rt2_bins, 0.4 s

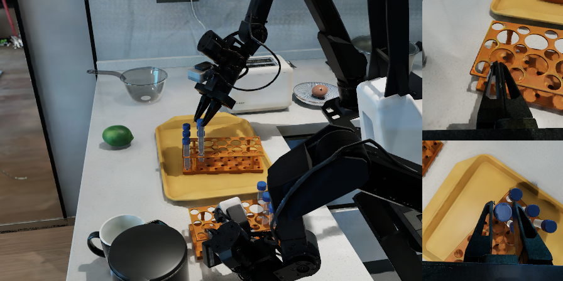R 425 -180 164, 52 39 -76, 61 -79 1, 20. L 430 120 67, 38 -88 -30, -92 -39 -4, 0. Camera 491 745 658, -8 -85 -51, -100 10 0

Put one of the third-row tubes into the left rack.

0 108 180 157 128 131 136 232 128 128 128 128 128 128 255
